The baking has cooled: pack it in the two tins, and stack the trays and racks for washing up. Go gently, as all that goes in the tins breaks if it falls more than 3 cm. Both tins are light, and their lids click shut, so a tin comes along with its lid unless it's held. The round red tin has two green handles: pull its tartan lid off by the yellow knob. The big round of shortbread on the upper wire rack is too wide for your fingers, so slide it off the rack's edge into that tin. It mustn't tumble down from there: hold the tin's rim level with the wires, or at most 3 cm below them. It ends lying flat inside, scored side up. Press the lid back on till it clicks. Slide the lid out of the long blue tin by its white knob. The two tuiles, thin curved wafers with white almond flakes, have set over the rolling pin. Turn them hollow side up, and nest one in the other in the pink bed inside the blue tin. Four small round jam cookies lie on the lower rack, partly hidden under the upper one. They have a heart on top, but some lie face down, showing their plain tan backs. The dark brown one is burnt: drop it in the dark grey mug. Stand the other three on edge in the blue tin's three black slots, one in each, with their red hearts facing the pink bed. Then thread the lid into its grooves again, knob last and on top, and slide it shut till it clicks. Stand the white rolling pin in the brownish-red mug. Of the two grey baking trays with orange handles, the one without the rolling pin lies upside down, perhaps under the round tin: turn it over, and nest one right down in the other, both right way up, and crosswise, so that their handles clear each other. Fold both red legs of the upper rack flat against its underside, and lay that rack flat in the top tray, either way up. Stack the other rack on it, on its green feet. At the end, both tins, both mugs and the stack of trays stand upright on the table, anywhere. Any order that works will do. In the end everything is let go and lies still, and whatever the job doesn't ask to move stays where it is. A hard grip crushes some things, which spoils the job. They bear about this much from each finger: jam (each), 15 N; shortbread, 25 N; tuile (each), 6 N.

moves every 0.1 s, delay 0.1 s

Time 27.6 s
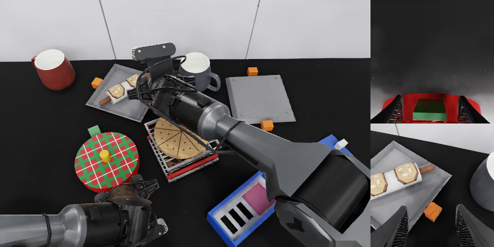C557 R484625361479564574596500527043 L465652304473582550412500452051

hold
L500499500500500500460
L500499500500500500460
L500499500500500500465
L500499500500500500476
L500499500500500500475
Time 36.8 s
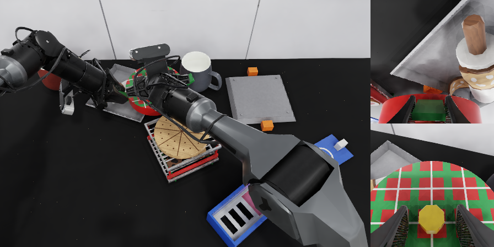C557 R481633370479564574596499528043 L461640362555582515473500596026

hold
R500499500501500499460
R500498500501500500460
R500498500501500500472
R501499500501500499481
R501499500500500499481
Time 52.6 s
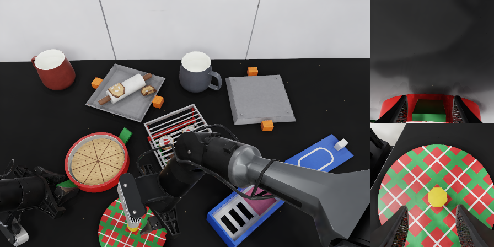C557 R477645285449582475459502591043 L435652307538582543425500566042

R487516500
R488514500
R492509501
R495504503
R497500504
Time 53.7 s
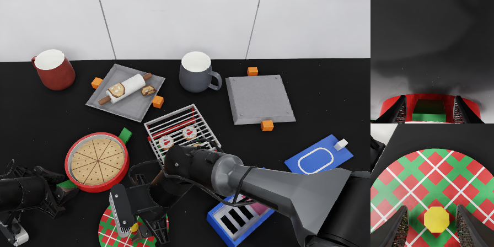C557 R472651284448582476460501592043 L435652307538582543425500566044

hold
hold
hold
R500500500499500501460 L500500500500500500512
R500500500499500501460 L500500500500500500512
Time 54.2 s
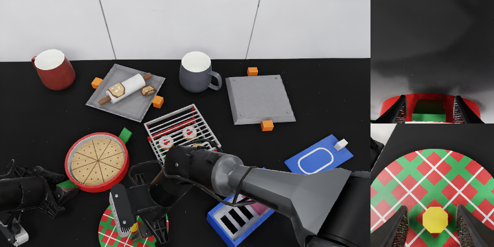C557 R472651284448582476460501591035 L435652307538582543425500566046

R500500500500500500472 L500500500500500500506
R500500500500500500481
R500500501500500500481
R501500501500500500481
L496491496
L492483492
R500490500 L491477488
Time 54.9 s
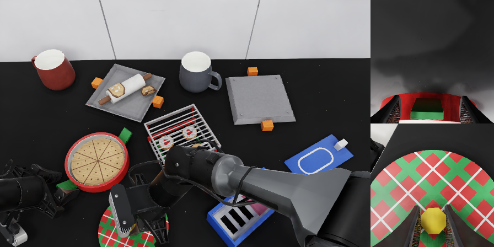C557 R472651284448582476459500591020 L434651307538581544424500565055

R500481500 L492476487
R498473503500502500490 L495479497499502499500
R495466506500503500490 L498483506499502498500
R487463517500510500490 L503483528501503495500
R482464526500516500490 L508483544502504493500
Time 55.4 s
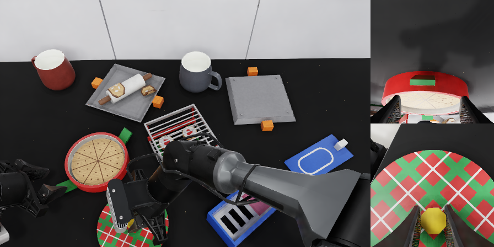C557 R471645286448583478464502593020 L431642308540580545425500566055

R473469541500527498490 L514483561505506491500
R467474553500535497490 L519485569507506489500
R462484561499540496490 L524486573509507489500
R461491563499542496490 L527488574510507489500
R464495559500539497490 L528493574511508490500
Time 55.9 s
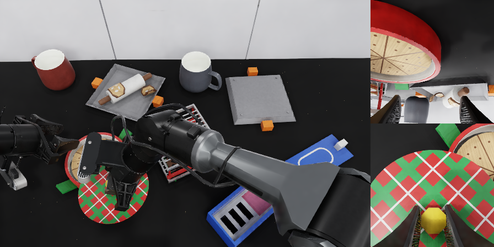C557 R460638304448586498503504600020 L435638334551572548429504570055

R469497553500535497490 L528497574511508491500
R478497537500525498490 L526503566510507493500
R486496526501518499490 L524506557509507495500
R493493514501509500490 L520507540507506496500
R496490507502504501490 L516506528505505497500
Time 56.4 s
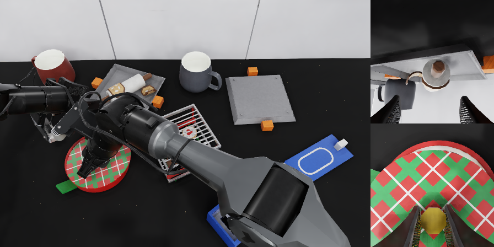C557 R450642321457589517544504590020 L444641364561559553434500575055

R497489504502501501490 L512502514503503498500
R497488503503501502490 L510499505501503499500
R497488503503501502490 L508496501
R497488503503501502490 L507496500
R497489503 L507497499
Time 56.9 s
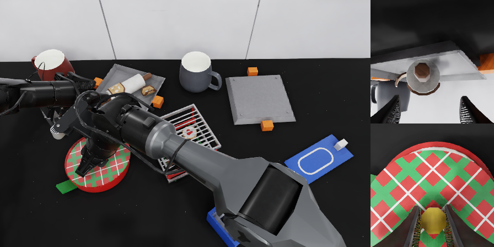C557 R450642322457589517544504590020 L445642368562558554435498576055

R498490503 L507498498
R498491502 L506498498
R498493501 L504498499
R499495501 L502499499
R499498501
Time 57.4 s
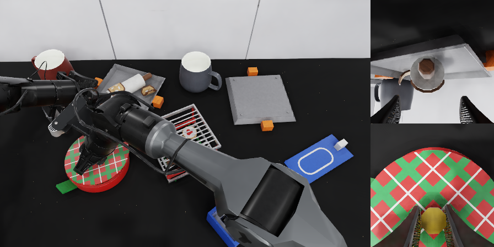C557 R449640322457588519545503589020 L447642368563557552437499577055

hold
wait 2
R499508501 L506505504
R497515501 L512510508
R497519501501500501490 L514512510
R499524499 L512511512500498500500
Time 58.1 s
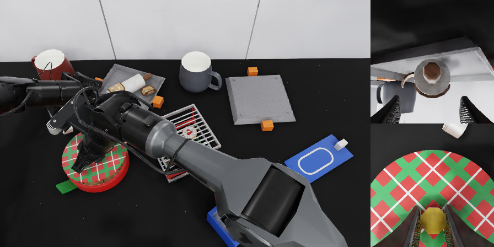C557 R448639323454586521545502589020 L450644368564558551438500579055

R500523498 L509509513
R499518499 L506507513
R498514500 L505506512
R496512501499499499490 L505506511
R496510501500499501490 L502504509
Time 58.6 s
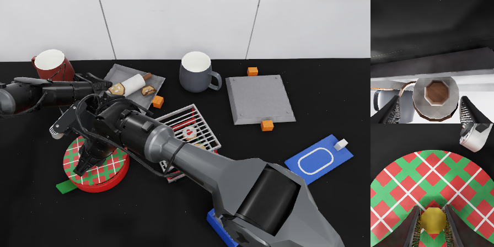C557 R447643324454586522545502589020 L455648372564558550438500579055

R497510500502499503490 L500501506
R499514499502499504490 L498499505
R502518497502499503490 L497499505
R504522495499499500490 L497499505
R506526494496499497490 L497499504
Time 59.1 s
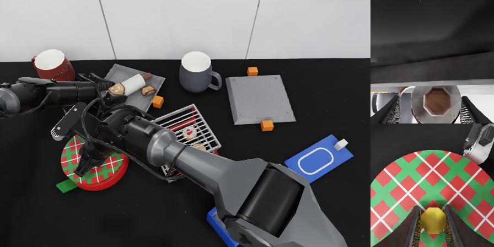C557 R445644325449582526545500589020 L456649373564558550438500578055

R507525494495499495490 L497500503
R507524493495499495490 L498500502
R505517494497500497490
R503509496498500499490
R503510496
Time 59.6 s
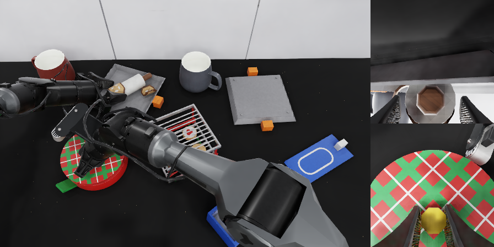C557 R445644325448581526544500590020 L455648374563558552436500577055

R503512496
R503511496
R504511496
R504511497
R504511496
R503511496
R503510496
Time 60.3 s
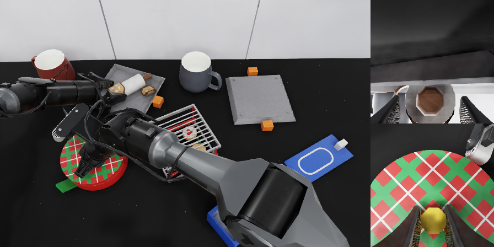C557 R445644325447581527545500589020 L455649374563558552436500577055

R503509497
R503509497
R503508497
R503508497
R503508498
R503507498
R503507498
R502506498
R501506498
R501505499
R502505499
R501505499
R501504499
R501504499
R501504499
R501504499
R501504499
R501503499
R501503499
R501503500
R501503499
R501503499
R501503500
R501502500
R501502500
R501502499
R501502499
R501502499
R501502500
R501502500
R501502499 L500500500500500500484
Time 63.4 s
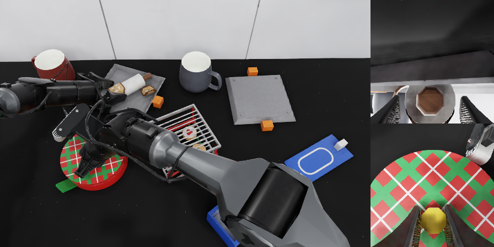C557 R445644325447580526545500590020 L455649374563558552436500577055

R501502499 L500500500500500500484
R501502499 L500500500500500500492
R501502500
R501502500
R501502499
R501498499
R501494499
R501491499
R501487499
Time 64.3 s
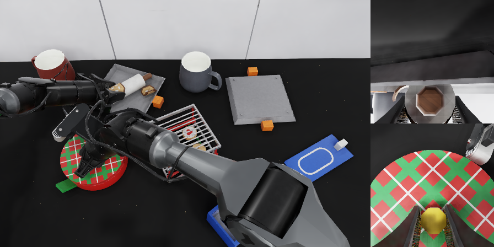C557 R445645325447581526545500589020 L455649374563558552436500577041

R501483500
R497473503503500503490
R498470502501500501490
R500468501499500498490
R501467501499501497490
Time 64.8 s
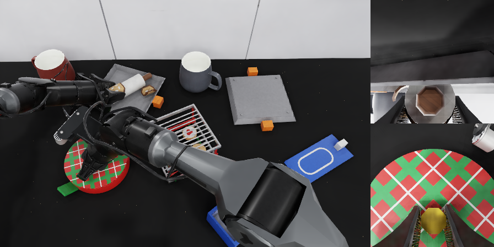C557 R448646322453586520544503590020 L455649374563558552436500577041

R501467503500501498490
R498468505
R495469506504501504490
R494469507505501506490
R493469508505501506490
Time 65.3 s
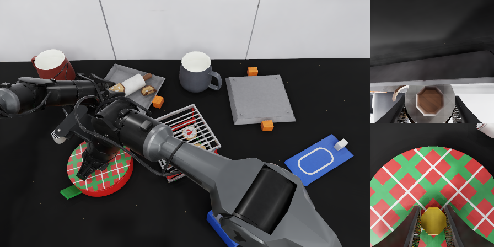C557 R449645321459590516544504590020 L455649374563558552436500577041

R493469508505501506490
R493469508505501506490
R493471508506501506490
R492474508506501507490
R491476508506500507490
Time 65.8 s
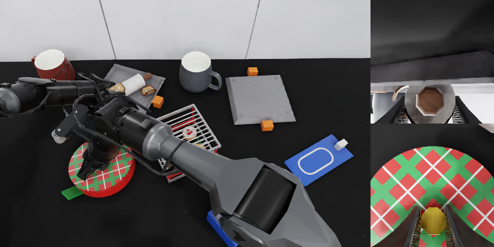C557 R450645321461591515544504590020 L455649374563558552436500577041

R491477507505500507490
R492480506504500506490
R495487504503500504490
R498495502
R499500500
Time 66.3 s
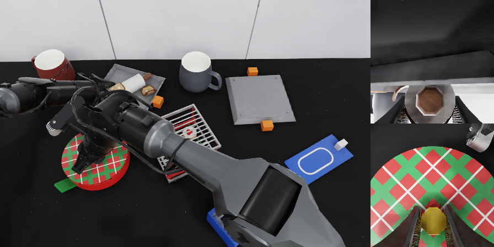C557 R448639322456588519545503590020 L455649374563558552436500577041

R500502499
R501502499
R501502500
R501502500
R501502499
R500502499
R500502499
R501502500
hold
R500509499
R500515499
R500519500
R499520500
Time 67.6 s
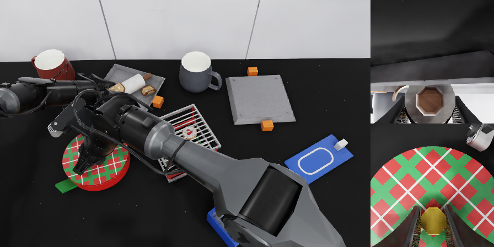C557 R449641322456588520545502589020 L455649374563558552436500577041

R499518500
R499517500
R500517499498500498490
R501518497497500497490
R499510498498500499490
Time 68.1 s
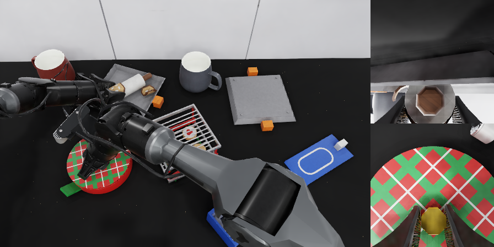C557 R449646323456588520545501590020 L455649374563558552436500577041

R498503499499500501490
R498504499
R499505499
R499505499
R499505499
R499505499
R499505499
R499505499
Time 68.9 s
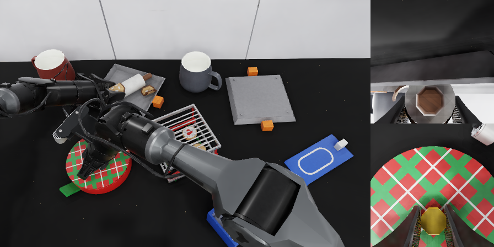C557 R448646323456587520544502590020 L455649374563558552436500577041

R500504499
R500504499
R501504499
R501504499
R501504499
R501503499
R501503499
R501503499
R501503500
R501503500
R501503499
R501502499
R501502499
R501502500
R501502500
R501502499
R500502499
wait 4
R501501500500500499539 L500491500
R501501500500500499539 L500482500
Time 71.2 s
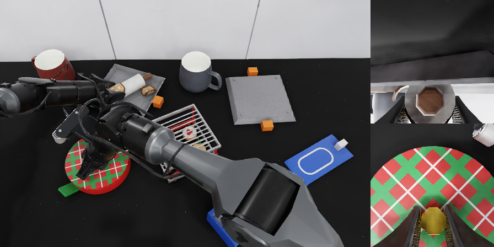C557 R448646323455587520544502590024 L455648374563558552436500577041

R501500500500500499530 L502476498501501501500
R501497501501500500510 L504472496502503502500
R505488499 L512475490506510509500
R508480497 L520479484510516515500
R512472495 L526485478514522523500
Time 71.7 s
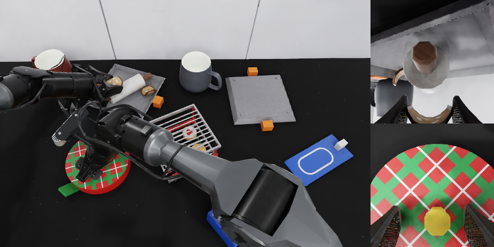C557 R448647321456588519544503590057 L456641372562560551442491581041

R514464495 L526489476518525528500
R522461498499503504500 L520494478521526532500
R530462500497506507500 L514499480522526534500
R547462504492512513500 L509503483523525534500
R558461506489516519500 L505503486523525534500
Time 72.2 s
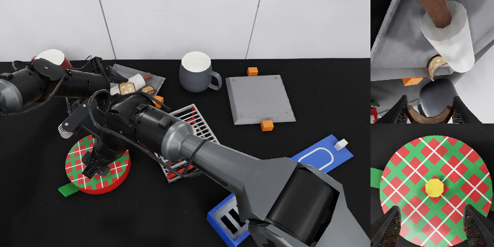C557 R457636319454587517547507588057 L464638365555569547481456588041

R564459509488519524500 L503501489524525534500
R566458511488521527500 L502499491525525534500
R566458510488521527500 L502497494526526533500
R567459509488521527500 L502495496527526533500
R559462508490518524500 L503492497528526532500
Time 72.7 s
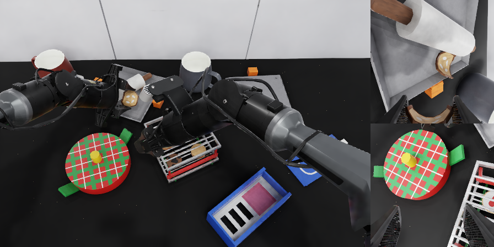C557 R485622321434573517563541566057 L465640360540574554535434566041

R552465504491515521500 L505490498528526531500
R538472500493510516500 L508487499529527530500
R527478498495507512500 L510485499529527529500
R514485497498503507500 L515482498530528528500
R506490497500501504500 L518481496531529527500
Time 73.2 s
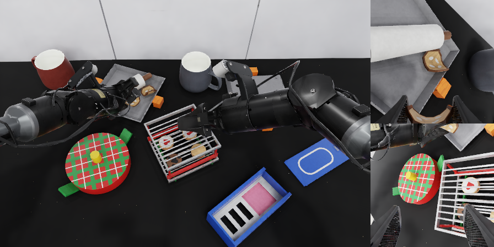C557 R503612324423558525562563547057 L467638360533567566578441520041

R502493497 L522479493532530525500
R501493498 L525477491532530524500
R501493498 L530476486532531521500
R502493498 L534475482532532520500
R501495498 L537475476532533518500
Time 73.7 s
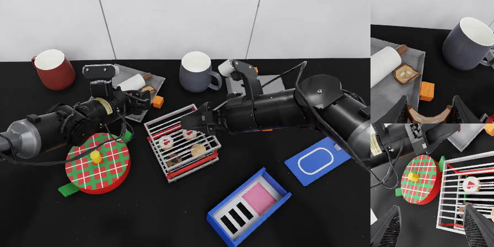C557 R504611323422557525562564546057 L475632357544550575590473466041

R500497499 L539475471532534516500
L540475464532535513500
L541476458532537511500
L540476450531538509500
L538476444530539507500
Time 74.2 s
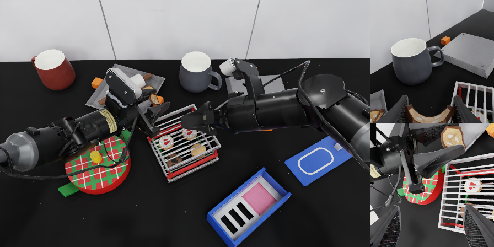C557 R504610323421556525561564547057 L489624347569531565564514425041

L531477444526537505500
L524479446523535503500
L515483457517527502500
L508486468512520501500
L503490480506512500500
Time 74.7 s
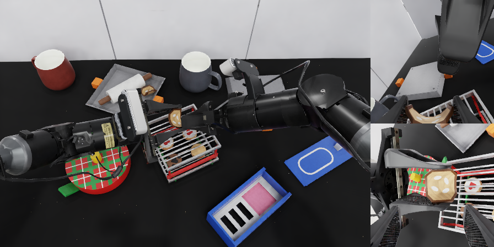C557 R504610323421556525561564547057 L500616328592519535523544413041

L501493489503506499500
L501493494501503499500
L501494496
L501494496
L500494497
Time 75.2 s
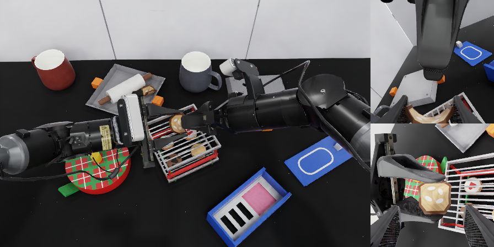C557 R504610323421556525561564547057 L500615325594519529517548414041

L500495497
L500497498
L500498499
hold
hold
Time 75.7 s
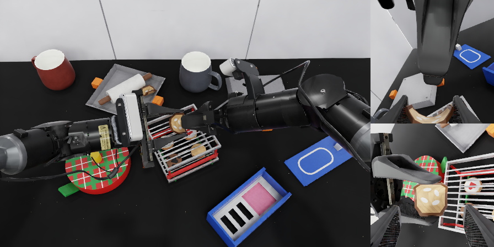C557 R504610323421556525561564547057 L500614324594518528517547414041

hold
R494504501
R488508502
R484511503
R483515505500499499500
R485516506
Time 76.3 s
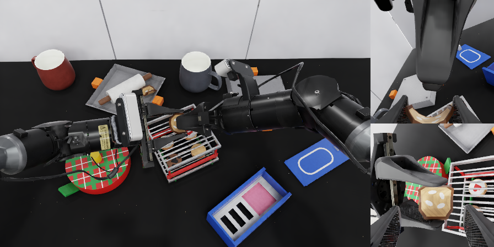C557 R501611323421555525560565547057 L500614324594518528517547413041

R487514506
R488511506
R488510507
R491507506
R494505505
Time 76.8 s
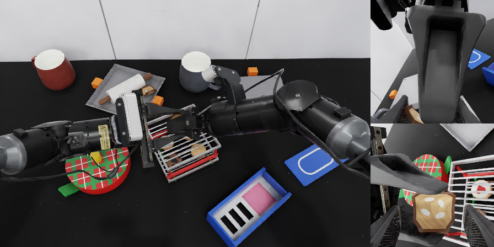C557 R497616324421556524560565547057 L500614324594518528517547414041

R496503505
R497502504
R497502504
R497502504
R497502503
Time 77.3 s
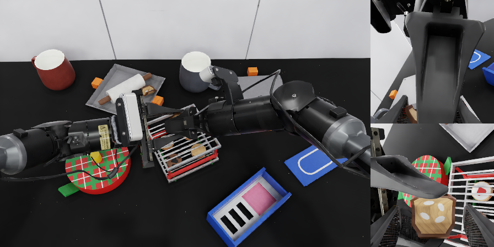C557 R496616324421556524560565547057 L500614324594518528517547414041

R498502502
hold
hold
hold
hold
R500500500500500500481
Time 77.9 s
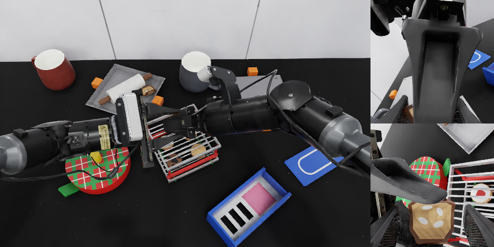C557 R495617325421556524560564547057 L500614324594518528517547414041

R500500500500500500481
R500500500500501500491
hold
hold
hold
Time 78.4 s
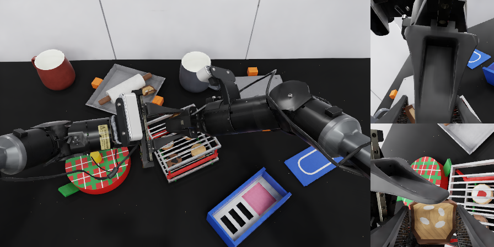C557 R495616325421556524560564548040 L500614324594518528517547414041

hold
hold
hold
hold
L500500500500500500518
R501501499 L500500500500500500518
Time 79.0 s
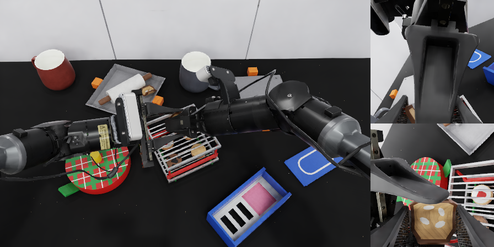C557 R495616325421556525561564548040 L500614325594518528517547414045

L500500500500500500509
R500500498
R500499498 L492499497
R500499498 L484498495
L478498492
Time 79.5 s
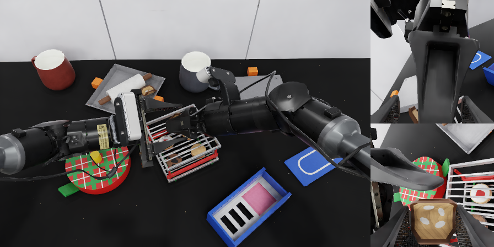C557 R495617325422557525561564547040 L499613324594517528517548414058

L475501491
R510508494499497494500 L480505498499497502500
R520517488499495489500 L485508505499494503500
R536526477498493479500 L487514529499485507500
R548532468497491471500 L487520550499476510500
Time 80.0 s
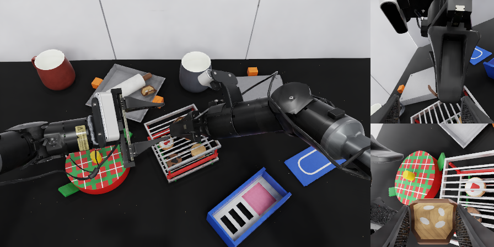C557 R498619323425562523564560548040 L491612324593518532520549415058

R555532463496491466500 L479523570497465515500
R560531462496491463500 L475526579496460518500
R562531464496492462500 L467527574491459521500
R564531465497493462500 L460527565486460521500
R561532471497493465500 L456528547479465520500
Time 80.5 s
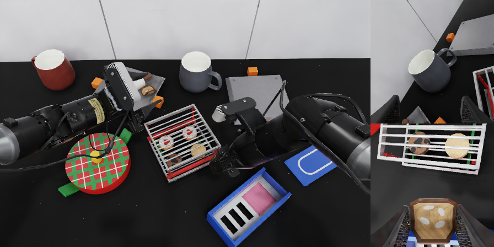C557 R520631308458590513578529555040 L481618353562536570547554430058

R559532476497494467500 L455529532473468518500
R547527486498495476500 L457531515464477514500
R535522492498496482500 L461533503458484510500
R521512497499497490500 L468534496459495502500
R510506499500499495500 L471533496463501496500
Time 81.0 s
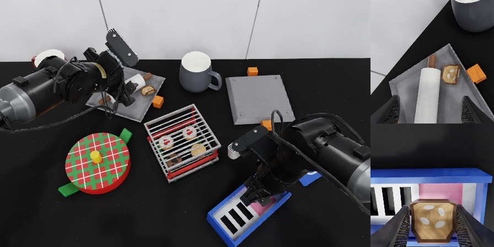C557 R539641300491599507579503561040 L464625365524573565563539433058

R506504500500499497500 L471537502470505491500
R504503501 L470539508476507488500
R503502501 L475536508483505489500
R503502502 L482531505489504492500
R503502501 L493520500494504495500
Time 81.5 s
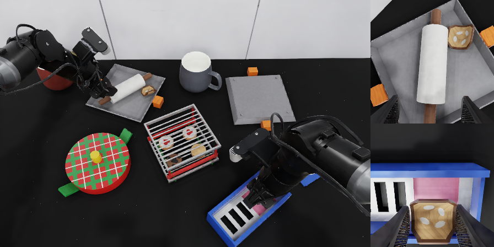C557 R540642299493600506579501562040 L450638370535586537565506425058

R502502501 L501511497496504498500
L504506496497503499500
L504504495497502499500
L503505495497502499500
L503506495497502500500
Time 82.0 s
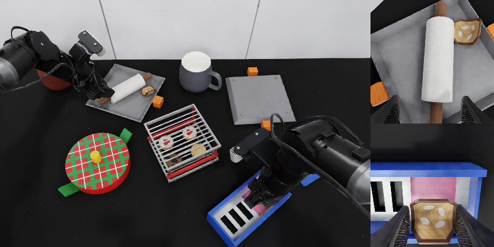C557 R541642300494600507579500562040 L448640370537586534565502424058

L502505496
L502503497
L502501498
hold
hold
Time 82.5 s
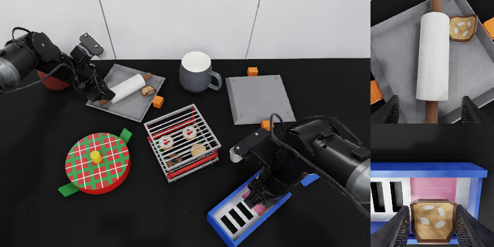C557 R541642300494600507579500562040 L449642369538587532564500423058

R500508500501500502500 L505509503
R500516500503500504500 L510517507500502500500
R500518501503500504500 L512520509
R499517502502500503500 L511519510
R498513502 L509515510
R499512502 L508512510503499499500
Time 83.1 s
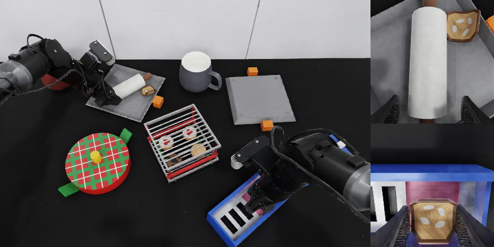C557 R541648299492599509578500562040 L452649370538588529562499422058

R499507501 L505506508503499499500
R499503501 L503502506
L502500504
L501499503
L501499503
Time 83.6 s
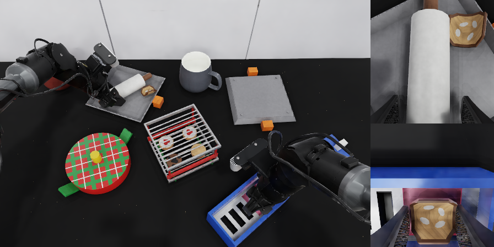C557 R541651300492599510578500562040 L453651372539587530562499422058

L501500503
L501500502
hold
hold
hold
